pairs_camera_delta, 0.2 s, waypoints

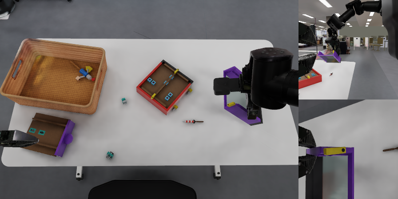R 368 51 789, 25 49 84, 15 -87 46, 13. L -312 106 581, 99 1 17, -16 41 90, 18. Camera 872, 2 -39 -92

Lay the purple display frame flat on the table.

R: position x=+3 y=-9 z=+0 rotation rx=+1.8 ry=-8.2 rz=+3.0 grip=-13 | L: rotation rx=+0.1 ry=+0.3 rz=+0.3 grip=+1
